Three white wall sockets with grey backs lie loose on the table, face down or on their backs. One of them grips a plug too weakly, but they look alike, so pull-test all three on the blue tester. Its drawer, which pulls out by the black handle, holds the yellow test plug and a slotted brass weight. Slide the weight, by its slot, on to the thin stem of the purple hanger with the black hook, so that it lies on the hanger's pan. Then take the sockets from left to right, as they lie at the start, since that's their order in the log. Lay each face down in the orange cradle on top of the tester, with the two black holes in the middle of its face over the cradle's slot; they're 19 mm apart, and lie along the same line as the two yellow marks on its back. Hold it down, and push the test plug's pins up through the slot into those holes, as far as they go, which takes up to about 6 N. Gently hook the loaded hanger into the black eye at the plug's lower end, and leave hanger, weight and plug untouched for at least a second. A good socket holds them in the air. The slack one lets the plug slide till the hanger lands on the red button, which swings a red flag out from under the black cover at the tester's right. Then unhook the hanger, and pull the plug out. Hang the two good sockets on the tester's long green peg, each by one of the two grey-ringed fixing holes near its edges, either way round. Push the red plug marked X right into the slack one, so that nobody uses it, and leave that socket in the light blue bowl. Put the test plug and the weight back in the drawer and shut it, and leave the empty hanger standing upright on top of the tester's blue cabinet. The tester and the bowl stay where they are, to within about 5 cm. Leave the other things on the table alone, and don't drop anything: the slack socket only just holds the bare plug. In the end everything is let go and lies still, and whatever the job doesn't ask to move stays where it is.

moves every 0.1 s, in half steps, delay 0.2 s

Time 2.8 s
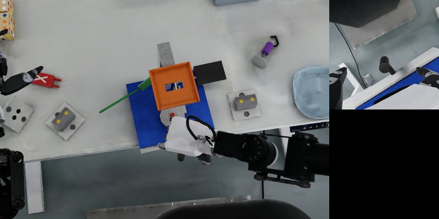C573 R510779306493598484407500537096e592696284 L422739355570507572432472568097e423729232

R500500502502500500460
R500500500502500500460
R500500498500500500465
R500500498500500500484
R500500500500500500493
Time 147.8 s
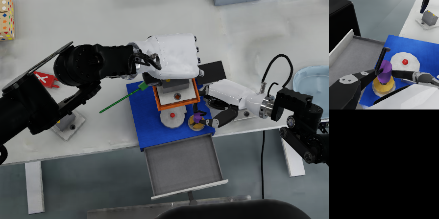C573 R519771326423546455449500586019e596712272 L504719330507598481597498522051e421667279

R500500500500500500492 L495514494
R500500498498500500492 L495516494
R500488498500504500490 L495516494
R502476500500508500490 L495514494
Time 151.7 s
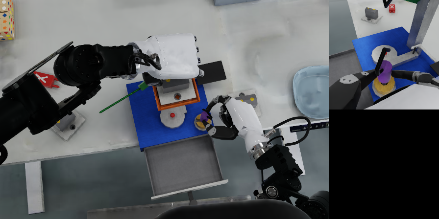C573 R523769325413545518520499598018e604722251 L504719330507598481597498522051e421667279

R499514494 L495514494
R500508496 L495514494
L495516494
L495516494
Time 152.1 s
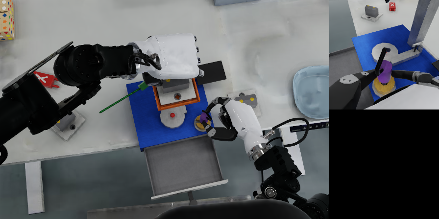C573 R523771325413546518520499598018e602724248 L504719330507598481597498522051e421667279

L495514494
L495514494
L495516494
L495516494
L495514494
L495514494
L495516494
L495516494
L495514494
L495514494
R500500500500500500523 L495516494
R500500500500500500523 L495516494
R500500500500500500514 L495514494
L495514494
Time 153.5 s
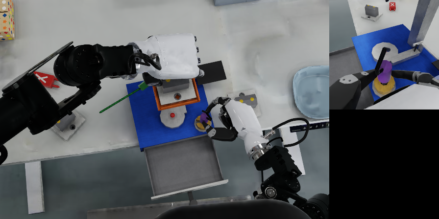C573 R523771325413546518520499598030e602724248 L504719330507598481597498522051e421667279

L495516494
L495516494
L495514494
R508498499 L495514494
R516496497 L495516494
R520496496 L495516494
R520496496 L495514494
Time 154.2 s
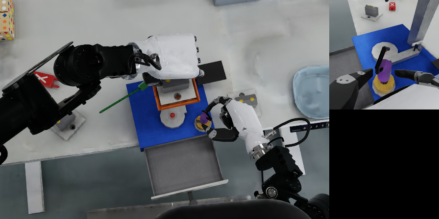C573 R525771325413546518520499598031e604724248 L504719330507598481597498522051e421667279

R518496496 L495514494
R516496495 L495516494
R510498497 L495516494
R510500499500490500500e506496495 L495514494
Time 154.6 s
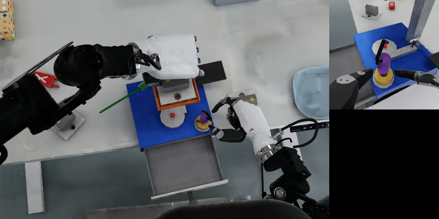C573 R528770324413546518520499598031e606722247 L504719330507598481597498522051e421667279

R510500501500482500500e510492501 L495514494
R514506501498482498500 L495516494
R512502505500486498500 L495516494
R509496511502480498500 L495514494
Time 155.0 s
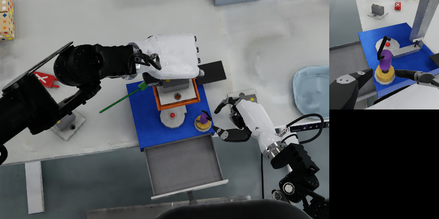C573 R530771324411546509510500599031e608720247 L504719330507598481597498522051e421667279

R507498511500472500500 L495514494
R509496513500480500500 L495516494
R507494513502480498500 L495516494
R501494510502472500500 L495514494
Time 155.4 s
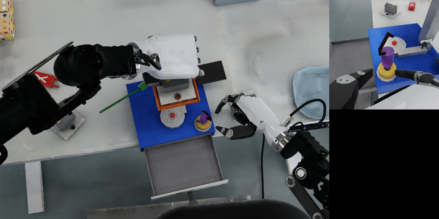C573 R531770325411545495495501600031e610717251 L504719330507598481597498522051e421667279

R503494512500478500500 L495514494
R499496514500484498500 L495516494
R493498509502484500500 L495516494
R491496509502484500500 L495514494
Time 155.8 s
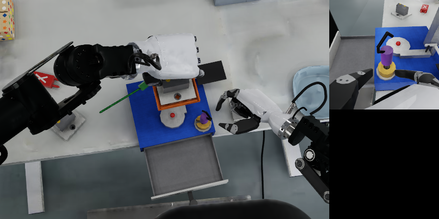C573 R532770326413546481479501598031e609715256 L504719330507598481597498522051e421667279

R489498509502484500500 L495514494
R489496509502486500500 L495514494
R492498505500494500500 L495514494
R496498502 L495514494
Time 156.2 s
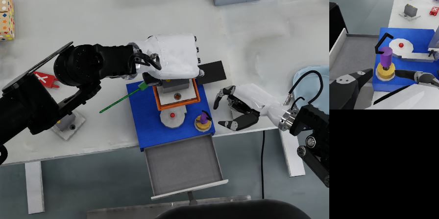C573 R531770327415545472469500595031e607714260 L504720330507598481597498522051e421667279

L495514494
L495514494
L495514494
L495516494
L495516494
L495514494
L495514494
L495514494
L495514494
L495514494
L495514494
R488502497 L495514494
R476506494 L495514494
R476504494 L495514494
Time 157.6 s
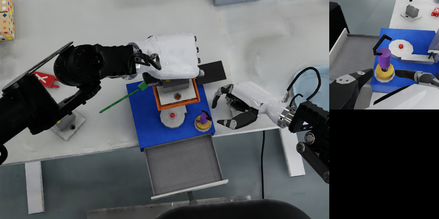C573 R530770327416546472468500595031e606714261 L504720330507598481597498522051e421667279

R477506492 L495514494
R475508492500502500500 L495514494
R477508490 L495514494
R489504493 L495514494
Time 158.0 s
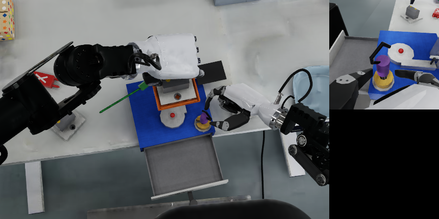C573 R524771326416546472469500595031e604716262 L504720330507598481597498522051e421667279

R498502498 L495514494
R502502500500502500472 L495514494
R502502500500502500472 L495516494
R502502498500500500490 L495514494
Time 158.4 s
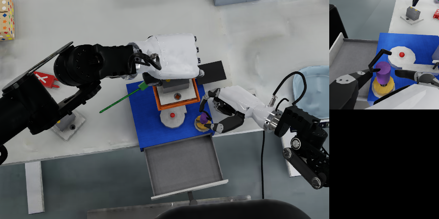C573 R523771326415545472469500595025e603717261 L504720330507598481597498522051e421667279

R502502498500500500492 L495514494
R502502500500500500492 L495514494
R502502500500500500492 L495514494
R498490500500502500490 L495514494
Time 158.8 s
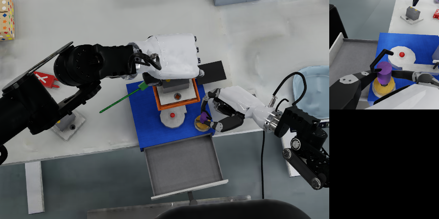C573 R523771325415545472469500595018e603717261 L504720330507598481597498522051e421667279

R494480499500506498490 L495514494
R490470499 L495514494
R488468499500504502490 L495514494
R490470499500506502490 L495514494
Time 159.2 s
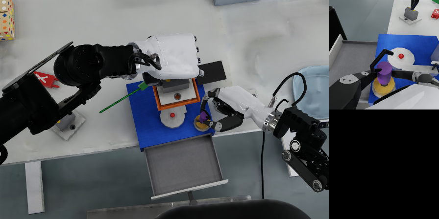C573 R522769325415546474471501596018e604716260 L504720330507598481597498522051e421667279

R484478497500510500490 L495514494
R478484496502514500490 L495514494
R474488494502512500490 L495514494
R474488494500510502490 L495514494
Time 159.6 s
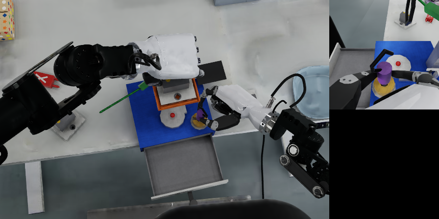C573 R519764325414547481479501598018e606716259 L504720330507598481597498522051e421667279

R476488496500510502490 L495514494
R482492496500508502490 L495514494
R482494496500510502490 L495514494
R482496498502512502490 L495514494
